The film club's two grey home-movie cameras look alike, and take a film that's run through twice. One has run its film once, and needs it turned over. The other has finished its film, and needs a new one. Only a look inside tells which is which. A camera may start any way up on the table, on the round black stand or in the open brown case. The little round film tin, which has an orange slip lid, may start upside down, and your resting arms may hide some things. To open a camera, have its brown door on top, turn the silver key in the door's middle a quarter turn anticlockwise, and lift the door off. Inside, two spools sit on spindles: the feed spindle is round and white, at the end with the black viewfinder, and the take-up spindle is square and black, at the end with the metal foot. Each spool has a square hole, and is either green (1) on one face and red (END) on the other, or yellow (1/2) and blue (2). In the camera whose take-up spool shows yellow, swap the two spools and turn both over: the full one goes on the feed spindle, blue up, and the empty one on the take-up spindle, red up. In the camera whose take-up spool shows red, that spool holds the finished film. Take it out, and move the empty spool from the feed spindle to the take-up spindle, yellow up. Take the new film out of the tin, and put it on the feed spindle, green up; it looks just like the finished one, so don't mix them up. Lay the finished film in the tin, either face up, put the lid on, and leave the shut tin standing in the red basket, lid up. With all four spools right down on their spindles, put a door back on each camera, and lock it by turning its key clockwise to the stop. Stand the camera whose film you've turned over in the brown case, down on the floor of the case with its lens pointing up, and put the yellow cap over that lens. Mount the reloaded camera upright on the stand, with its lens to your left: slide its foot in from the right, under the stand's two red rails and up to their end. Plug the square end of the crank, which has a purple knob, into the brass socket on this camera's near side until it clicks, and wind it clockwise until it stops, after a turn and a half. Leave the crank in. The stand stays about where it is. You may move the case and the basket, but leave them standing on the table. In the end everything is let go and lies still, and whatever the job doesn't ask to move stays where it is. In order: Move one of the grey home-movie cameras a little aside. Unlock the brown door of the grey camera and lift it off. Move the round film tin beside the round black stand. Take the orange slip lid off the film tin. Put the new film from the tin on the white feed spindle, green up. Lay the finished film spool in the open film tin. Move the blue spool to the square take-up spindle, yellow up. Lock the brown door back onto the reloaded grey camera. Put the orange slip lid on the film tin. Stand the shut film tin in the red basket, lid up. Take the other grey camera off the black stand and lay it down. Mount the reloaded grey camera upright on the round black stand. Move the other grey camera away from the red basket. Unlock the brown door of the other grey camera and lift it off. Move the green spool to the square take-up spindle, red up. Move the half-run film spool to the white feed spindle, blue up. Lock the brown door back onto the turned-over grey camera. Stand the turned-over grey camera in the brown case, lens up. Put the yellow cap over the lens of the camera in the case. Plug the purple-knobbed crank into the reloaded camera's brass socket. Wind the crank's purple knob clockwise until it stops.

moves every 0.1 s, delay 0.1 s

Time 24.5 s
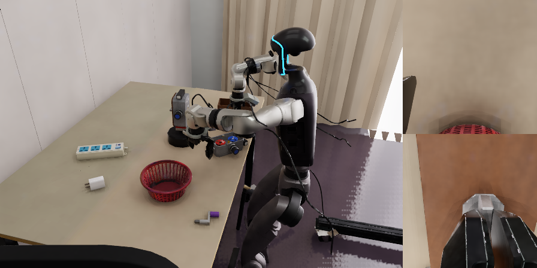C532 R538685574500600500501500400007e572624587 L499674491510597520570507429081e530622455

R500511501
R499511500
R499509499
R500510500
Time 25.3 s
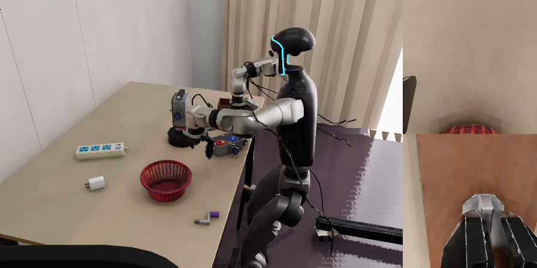C532 R538691575500600500501500400007e571627587 L499674491510597520570507429081e530622455

R500503499
R500503499
R501503499
R501502499
hold
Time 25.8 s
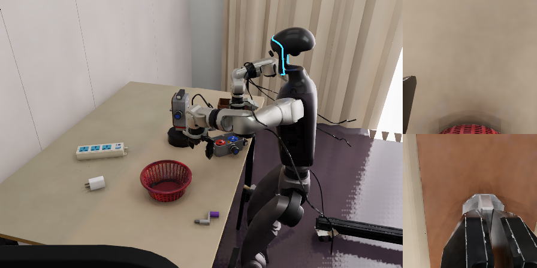C532 R538691575500600500501500400007e571627587 L499674491510597520570507429081e530622455

hold
hold
hold
R500501500500500499540
R500501500500500499540
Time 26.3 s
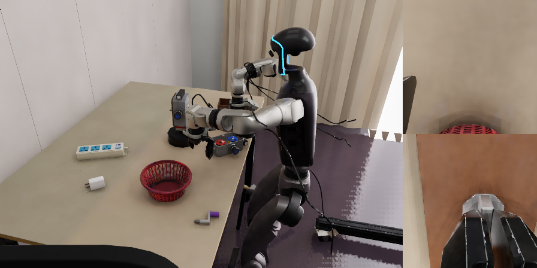C532 R538691575500600500501500400015e571627586 L499674491510597520570507429081e530622455

R500500501500500499540
R501500501500500500532
R501500501500500500518
R500500501500500500508
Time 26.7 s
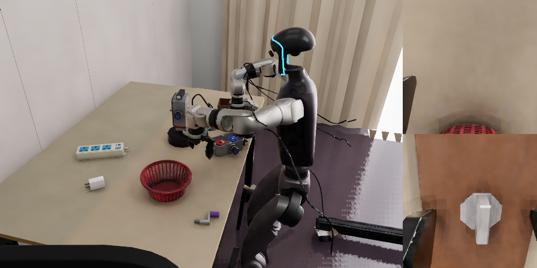C532 R538691575501600499502499400061e571627586 L499674491510597520570507429081e530622455

hold
hold
hold
R500496499
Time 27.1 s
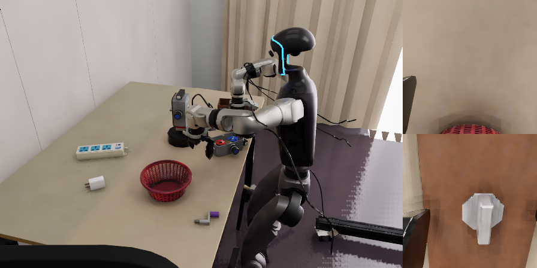C532 R538691575501600500502500400065e571626587 L499674491510597520570507429081e530622455

R500493499
R500482500499502501500
R501474500498504501500
R503477498495511501500
R504485496491516501500
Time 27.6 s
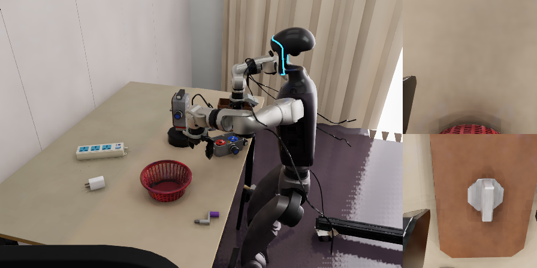C532 R538684576499600499496499400065e573623587 L499674491510597520570507429081e530622455

R503491496489520502500
R501492496489521503500
R500494497489521503500
R500495498489522502500
